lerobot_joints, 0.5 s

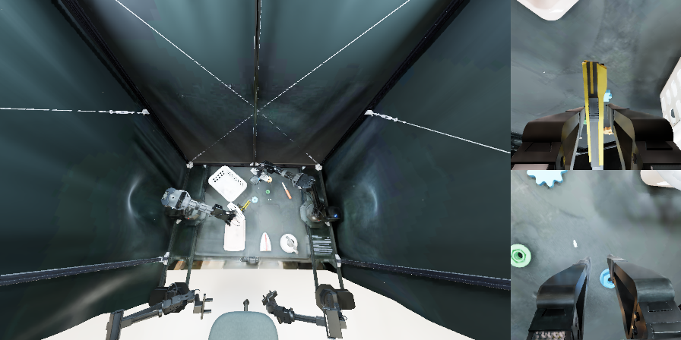R joints -37 32 -15 20 72 -99, 240 -25 86, -25 22 -94, 56 83 5, 15. L joints -13 2 33 43 44 92, 18 73 107, 41 -40 -82, 70 71 0, 20. Camera -241 1 1259, 45 -1 -89, 1 -100 2
{"right_j1.pos": -37.3, "right_j2.pos": 31.9, "right_j3.pos": -15.0, "right_j4.pos": 20.3, "right_j5.pos": 71.7, "right_j6.pos": -98.9, "right_grip.pos": 24, "left_j1.pos": -12.5, "left_j2.pos": 1.6, "left_j3.pos": 33.4, "left_j4.pos": 42.8, "left_j5.pos": 43.7, "left_j6.pos": 92.2, "left_grip.pos": 32}

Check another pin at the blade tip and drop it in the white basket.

{"right_j1.pos": -38.2, "right_j2.pos": 34.9, "right_j3.pos": -11.7, "right_j4.pos": 20.0, "right_j5.pos": 71.1, "right_j6.pos": -109.1, "right_grip.pos": 25, "left_j1.pos": -12.5, "left_j2.pos": 1.6, "left_j3.pos": 33.4, "left_j4.pos": 42.8, "left_j5.pos": 43.7, "left_j6.pos": 92.2, "left_grip.pos": 0}
